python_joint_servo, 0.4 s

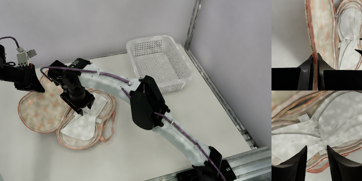R joints 48 146 143 -70 5 10, 355 82 75, 26 17 -95, 60 -80 2, 40. L joints 3 124 111 -57 36 21, 466 238 129, 30 -57 -76, -48 -78 40, 4. Camera -122 -15 724, 62 -16 -77, -26 -97 0
right.servo_j([0.831, 2.542, 2.488, -1.221, 0.085, 0.181])
right.gripper.move(0.040)
left.servo_j([0.044, 2.161, 1.938, -1.002, 0.629, 0.359])
left.gripper.move(0.004)

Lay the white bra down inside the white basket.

right.servo_j([0.826, 2.501, 2.315, -1.038, 0.079, 0.176])
left.servo_j([0.042, 2.161, 1.939, -1.005, 0.627, 0.361])
left.gripper.move(0.000)
